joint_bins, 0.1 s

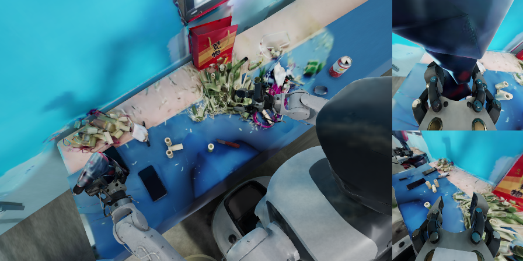R joints -87 -47 69 -119 -52 -10 16, 432 -96 220, 71 68 -20, 69 -72 -2, 65. L joints 92 -56 -107 -87 44 -21 -11, 508 484 191, 97 -10 -20, -7 -98 17, 63. Camera 183 292 1140, 25 -18 -95, -59 -81 0

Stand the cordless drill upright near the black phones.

128 128 128 128 128 128 128 140 124 130 127 142 129 124 132 48
